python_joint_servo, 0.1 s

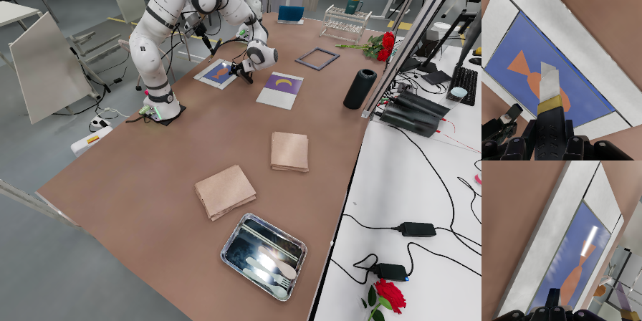R joints 52 44 3 -104 42 100 91, 120 -42 30, -86 -4 -51, -44 -45 78, 0. L joints -88 22 -20 -119 42 119 2, -34 -9 121, 51 4 -86, -61 72 -33, 32. Camera 819 -1102 767, -30 51 -80, 87 50 -1
right.servo_j([0.905, 0.768, 0.049, -1.813, 0.737, 1.750, 1.594])
right.gripper.move(0.000)
left.servo_j([-1.530, 0.377, -0.354, -2.077, 0.740, 2.072, 0.028])
left.gripper.move(0.032)

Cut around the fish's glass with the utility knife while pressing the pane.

right.servo_j([0.910, 0.813, 0.056, -1.762, 0.741, 1.727, 1.607])
left.servo_j([-1.713, 0.651, -0.312, -1.776, 1.045, 1.816, 0.160])
left.gripper.move(0.000)
